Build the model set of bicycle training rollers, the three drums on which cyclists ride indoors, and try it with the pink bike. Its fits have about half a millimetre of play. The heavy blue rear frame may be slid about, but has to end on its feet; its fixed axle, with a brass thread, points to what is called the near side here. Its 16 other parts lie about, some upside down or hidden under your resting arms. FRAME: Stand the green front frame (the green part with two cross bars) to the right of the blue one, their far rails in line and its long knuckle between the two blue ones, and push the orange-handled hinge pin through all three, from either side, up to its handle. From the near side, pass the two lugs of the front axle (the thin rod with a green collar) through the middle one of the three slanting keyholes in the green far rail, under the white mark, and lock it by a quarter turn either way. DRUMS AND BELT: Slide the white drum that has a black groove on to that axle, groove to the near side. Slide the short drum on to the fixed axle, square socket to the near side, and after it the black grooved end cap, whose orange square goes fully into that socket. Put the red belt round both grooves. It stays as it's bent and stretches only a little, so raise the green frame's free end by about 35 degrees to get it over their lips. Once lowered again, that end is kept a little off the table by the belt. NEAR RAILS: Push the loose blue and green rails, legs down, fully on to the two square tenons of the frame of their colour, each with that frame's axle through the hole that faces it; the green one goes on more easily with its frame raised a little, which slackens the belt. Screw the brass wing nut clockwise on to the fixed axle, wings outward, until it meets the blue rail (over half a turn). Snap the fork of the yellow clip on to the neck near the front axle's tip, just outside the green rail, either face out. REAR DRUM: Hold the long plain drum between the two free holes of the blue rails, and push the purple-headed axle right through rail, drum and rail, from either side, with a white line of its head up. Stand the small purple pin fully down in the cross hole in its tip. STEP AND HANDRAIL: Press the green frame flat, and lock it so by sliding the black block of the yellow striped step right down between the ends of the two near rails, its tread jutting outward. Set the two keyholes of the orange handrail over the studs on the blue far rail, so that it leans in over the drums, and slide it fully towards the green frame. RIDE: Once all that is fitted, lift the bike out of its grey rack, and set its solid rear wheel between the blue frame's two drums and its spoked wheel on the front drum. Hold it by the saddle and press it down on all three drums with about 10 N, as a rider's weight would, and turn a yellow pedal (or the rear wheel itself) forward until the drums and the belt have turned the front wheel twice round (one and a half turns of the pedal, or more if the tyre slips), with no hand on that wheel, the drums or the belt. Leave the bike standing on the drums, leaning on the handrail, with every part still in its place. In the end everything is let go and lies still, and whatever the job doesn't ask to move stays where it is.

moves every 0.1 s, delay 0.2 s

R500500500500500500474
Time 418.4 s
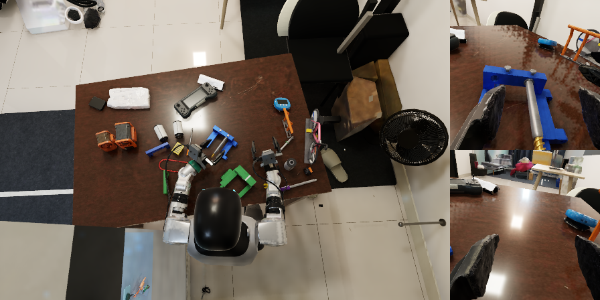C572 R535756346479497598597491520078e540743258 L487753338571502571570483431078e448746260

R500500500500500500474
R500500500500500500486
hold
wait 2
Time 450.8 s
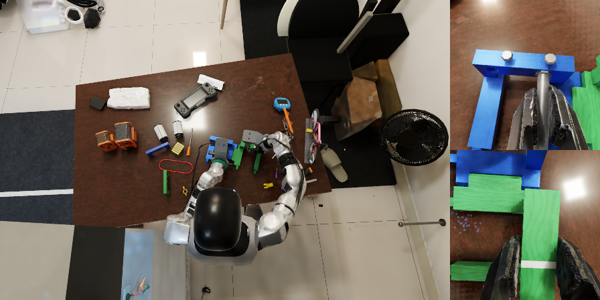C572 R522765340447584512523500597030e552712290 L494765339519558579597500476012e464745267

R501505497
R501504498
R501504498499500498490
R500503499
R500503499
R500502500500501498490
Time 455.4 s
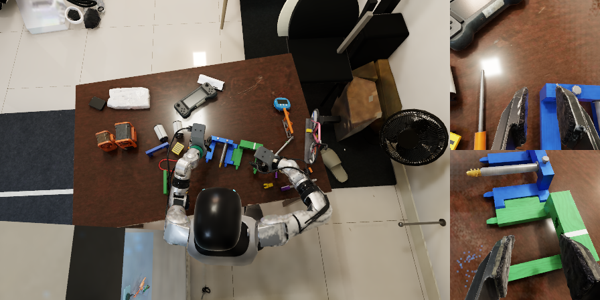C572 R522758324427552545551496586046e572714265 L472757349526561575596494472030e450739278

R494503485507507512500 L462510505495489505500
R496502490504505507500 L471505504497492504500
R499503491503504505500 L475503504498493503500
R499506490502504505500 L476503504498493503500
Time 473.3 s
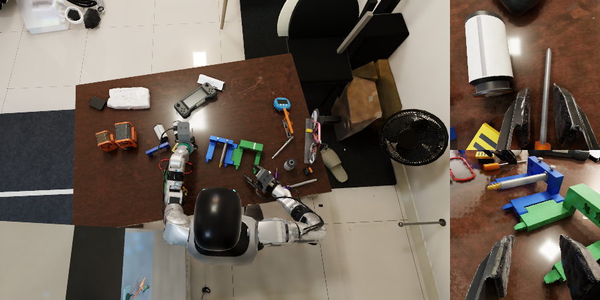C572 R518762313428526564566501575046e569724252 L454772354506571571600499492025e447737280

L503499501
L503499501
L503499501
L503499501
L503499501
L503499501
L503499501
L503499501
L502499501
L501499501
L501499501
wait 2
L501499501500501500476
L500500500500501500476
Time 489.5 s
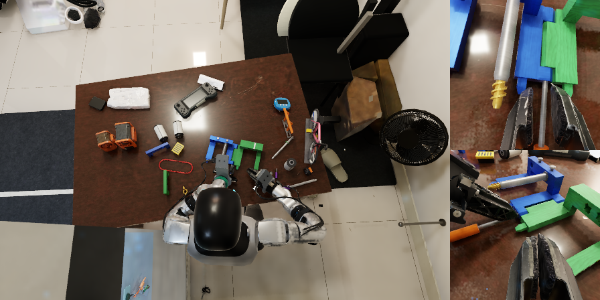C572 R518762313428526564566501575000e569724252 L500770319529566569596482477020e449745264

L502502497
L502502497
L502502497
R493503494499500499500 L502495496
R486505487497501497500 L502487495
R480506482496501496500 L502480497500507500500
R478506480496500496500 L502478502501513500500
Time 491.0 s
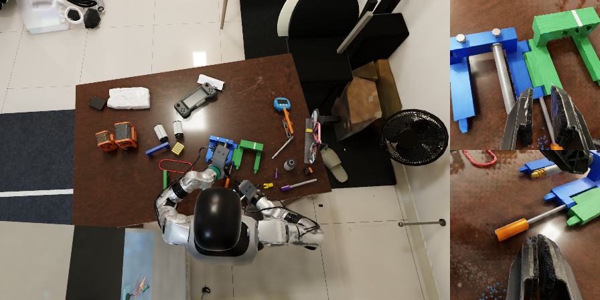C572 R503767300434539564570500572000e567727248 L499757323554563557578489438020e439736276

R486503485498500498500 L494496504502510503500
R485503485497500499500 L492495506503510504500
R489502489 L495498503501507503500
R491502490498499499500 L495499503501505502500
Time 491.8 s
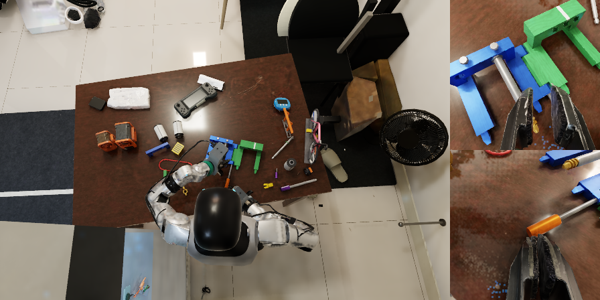C572 R497770295437544563571500571000e564730247 L497755324561563548564495424020e433729280

R490501490498499500500 L494497506502504502500
R492501491 L495497505502503501500
R493499493 L496498504
R495498495 L497498504
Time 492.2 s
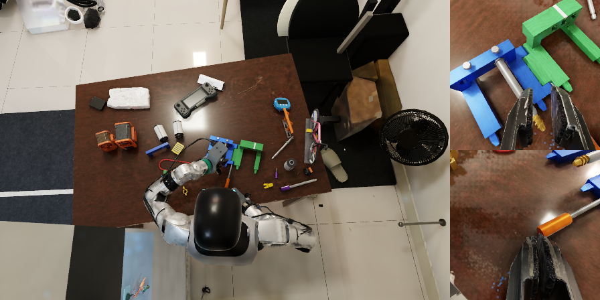C572 R495770293438546563571500570000e563731246 L496755324563564545559498420020e432727280

R495498495 L497498505
R495499495 L497499504
R495499495 L497498504
R496499495 L497498504
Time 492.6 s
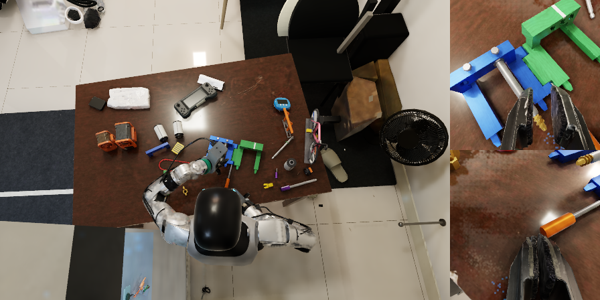C572 R495770292438546563571500571000e563732246 L495755324563563544558498419020e431727280

R496499496 L497498504
R496499496 L497498504
R496499496 L497498504
R496499496 L497498504
R496499496 L497498504
R496499496 L497498504
R496499496 L498498504
R497499496 L499499502
R498499497 L499499502
R498499498 L499498501
R498499499
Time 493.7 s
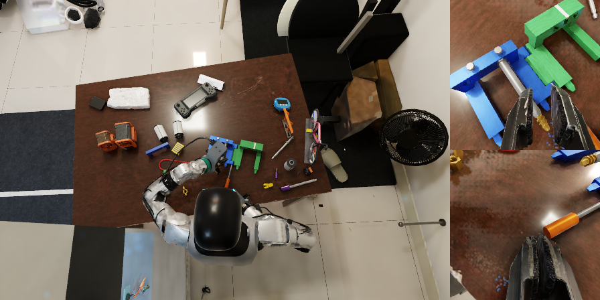C572 R494770291437546562570500571000e562732246 L495755325563563545559499419020e431726280

R499499499
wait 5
R500500502
R500501505
R501502507
R502503509
R501502508
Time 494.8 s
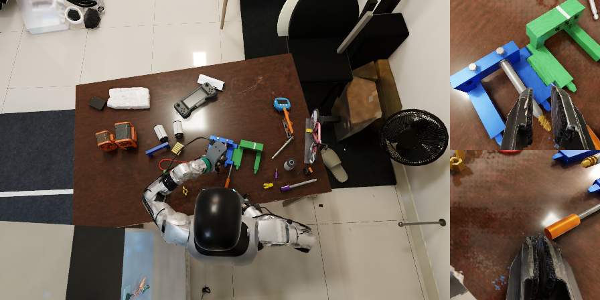C572 R494770292437546562570500571000e562732246 L495754325563563545559499419020e431726280

R501501508
R501500508
R502500509
R502500510
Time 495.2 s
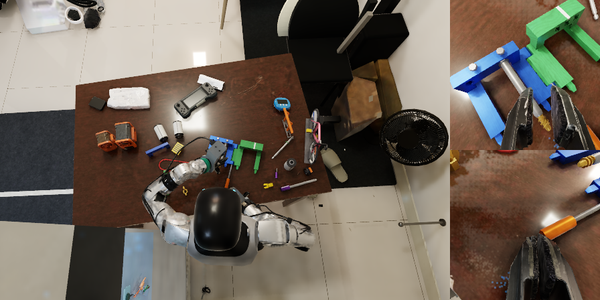C572 R494771294436546562570500571000e562732247 L495754325563563545559499419020e431726280

R503500510
R504500511
R504501512
R506501515501503498500
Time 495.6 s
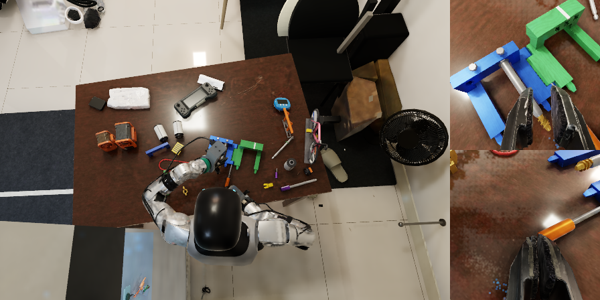C572 R494771295435546561569501572000e562732248 L495754325563563545559499419020e431726280

R507501517502503498500
R506500515501503498500
R505500514
R506500516501503499500
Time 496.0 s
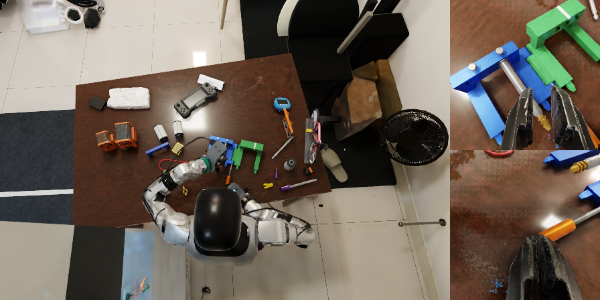C572 R494771297435546561569501572000e562732249 L495754325563563545559499419020e431726280

R507499517502503499500
R506500513
R506499512502503499500
R506499512502503499500
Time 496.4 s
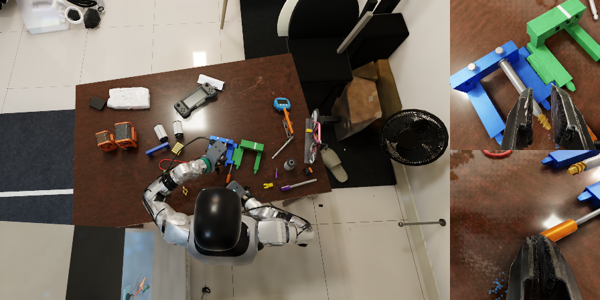C572 R494771299435546560569502573000e562732250 L495754325563563545559499419020e431726280

R506499512502503498500
R506499512502503498500
R506499512502504498500
R506499511502504498500
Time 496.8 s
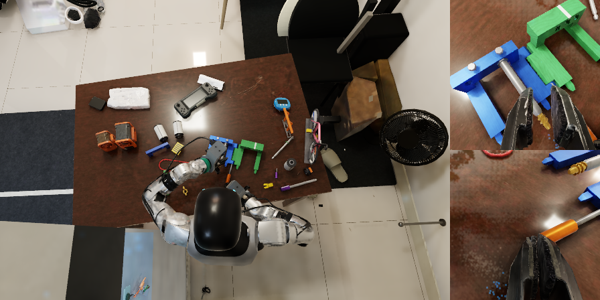C572 R494771299434546560568503573000e562732251 L495754325563563545559499419020e431726280

R506499511502504498500
R504499509
R504499508
R504499508
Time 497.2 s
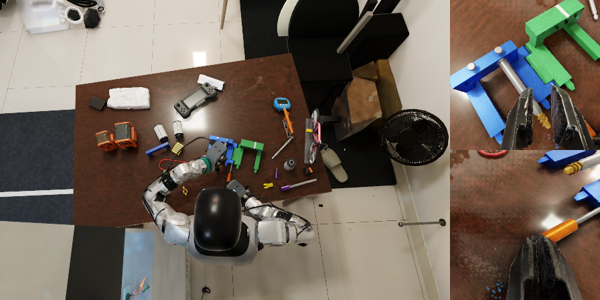C572 R495771300436547561570501572000e562733251 L495754325563563545559499419020e431726280

R504499508
R504499508
R504499507
R503500505
R502500503
R502500502
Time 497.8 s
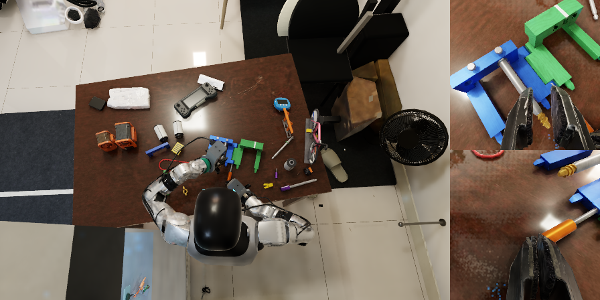C572 R496771302437546562570500571000e562732251 L495754325563563545559499419020e431726280

R501500502
R501500502
R502500502
R501500502
R501500502
R501500502
R501500502
R501500502
R503500503500499500500
R504500503
R503500504
R503500506
R503500508
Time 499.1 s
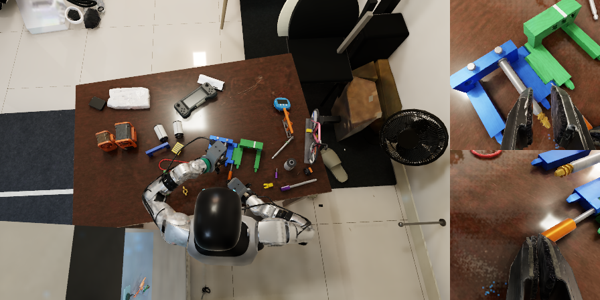C572 R496771302437546562570500571000e562732252 L495754325563563545559499419020e431726280

R502500507
R502501507
R502501507
R502501507
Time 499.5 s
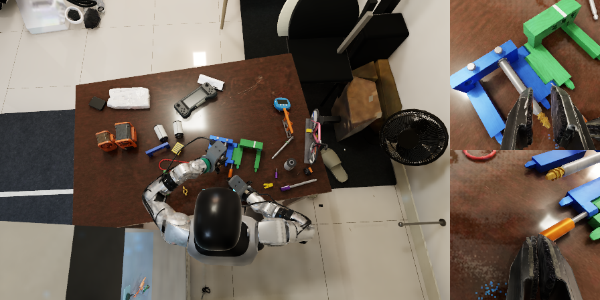C572 R497771305437546562570500571000e562732253 L495754325563563545559499419020e431726280

R501500507
R501500507
R500500507
R500500507
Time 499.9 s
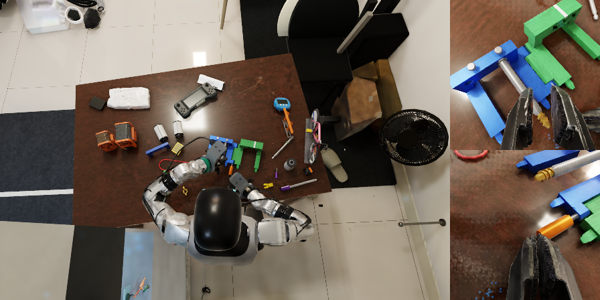C572 R498771308438546563571499571000e562732255 L495754325563563545559499419020e431726280

R500500507
R500500507
R500499507
R500498506
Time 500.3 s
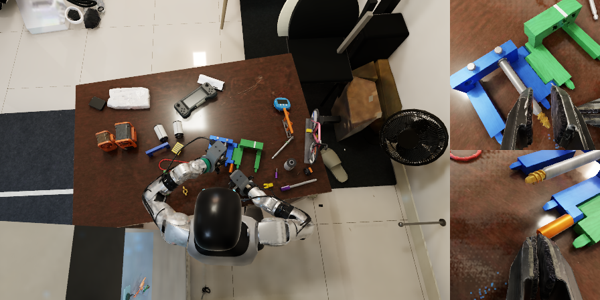C572 R499771311437547562570500571000e562732256 L495754325563563545559499419020e431726280

R501498505
R501497505
R501497505
R501497505
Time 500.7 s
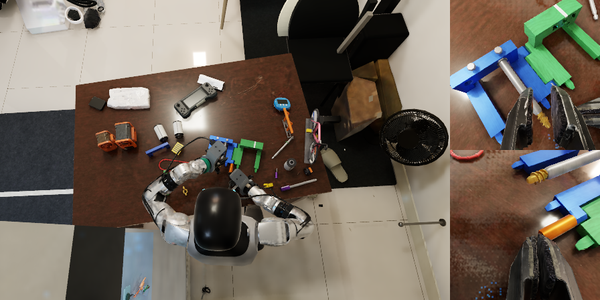C572 R498772311436547561569501572000e562732257 L495754325563563545559499419020e431726280

R501497505
R501497505
R502497505
R501497504
R500497503
R500497502
R500498503
R500497503
R500498502
R500497502
R500497502
R500497502
R500497502
R500497502
R500498502
R500493497501499500520
R500489492501498500520
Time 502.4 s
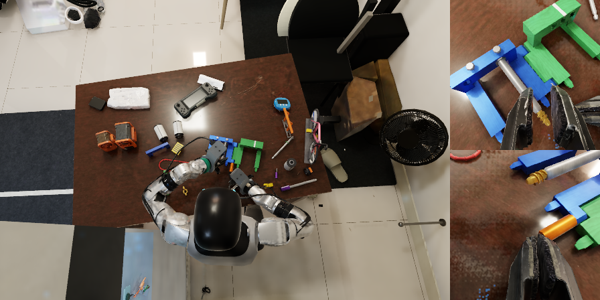C572 R499772311437547561570501572000e562732257 L495754325563563545559499419020e431726280

R502483492500505501514
R505483491497511501500
R506486490495516501500
R508487493495518500500
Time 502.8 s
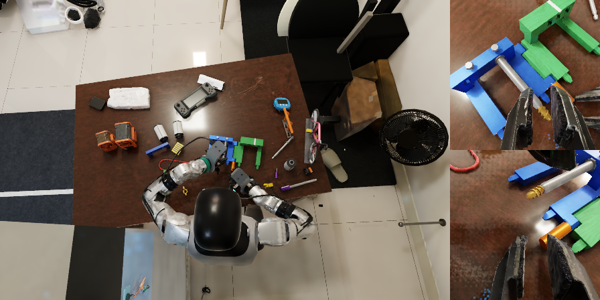C572 R500766312439545566573499568020e563731256 L495754325563563545559499419020e431726280

R510490495495519500500
R511491497495519501500
R513494499495520501500
R515497500495520502500
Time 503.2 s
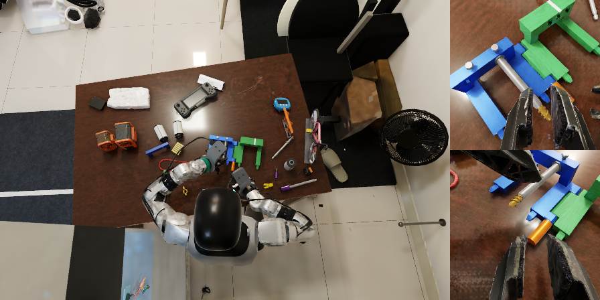C572 R504760312457547577587501549020e562732253 L495754325563563545559499419020e431726280

R518500502495519502500
R520502503496519502500
R521504505496519502500
R522506506496519502500
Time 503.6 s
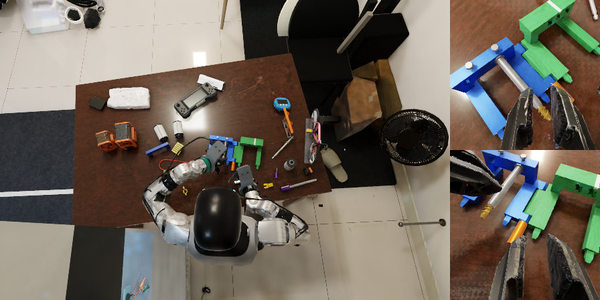C572 R511758314477548585597504524020e559735250 L495754325563563545559499419020e431726280

R524509508496520502500
R525510508497520502500
R526511509497520503500
R527511509497520503500
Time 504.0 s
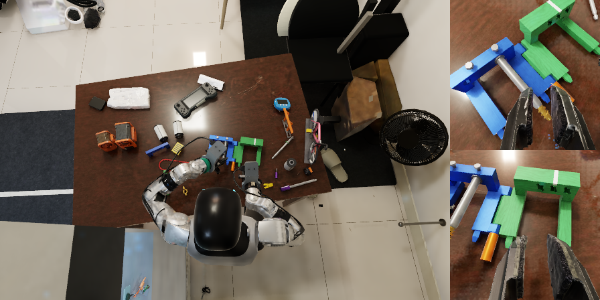C572 R521758319501549587600507494020e555738250 L495754325563563545559499419020e431726280

R527511509497520503500
R526510510498520503500
R525510511498520503500
R525510511498519502500
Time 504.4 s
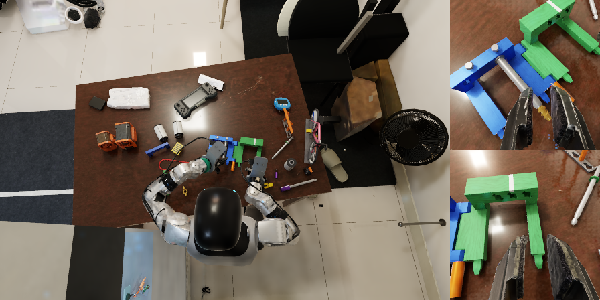C572 R530760323520550584595510471020e551740250 L495754325563563545559499419020e431726280

R516508506498512501500
R514508505498510501500
R512508506498510502500
R512508507498511502500
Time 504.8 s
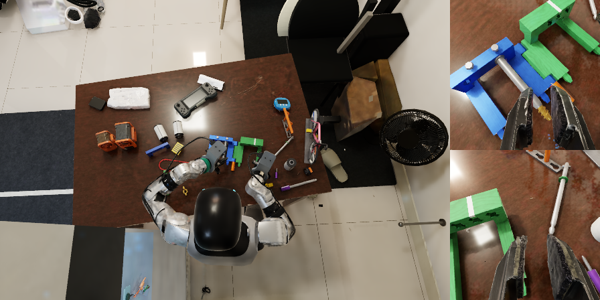C572 R540762327538552577586511449020e547742254 L495754325563563545559499419020e431726280

R507507503498507501500
R505506502499505501500
R504505503499504501500
R504504504499504501500
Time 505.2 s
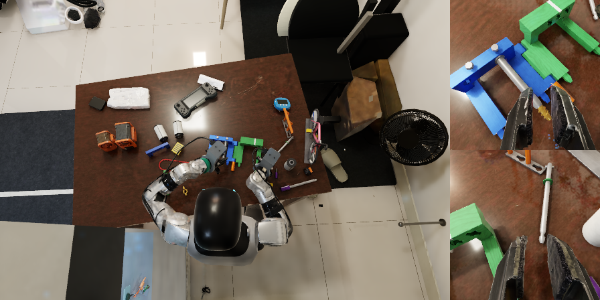C572 R544763329546553571579512439020e545742256 L495754325563563545559499419020e431726280

R503505503499504501500
R502505503499503501500
R502505503499503501500
R502504503500503500500
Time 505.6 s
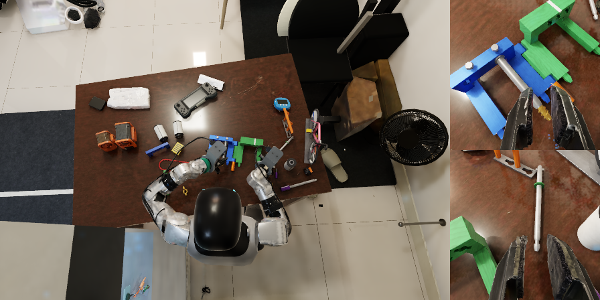C572 R548764330551554566573513433020e544742258 L495754325563563545559499419020e431726280

R499504502
R497503501
R496501501
R495501501
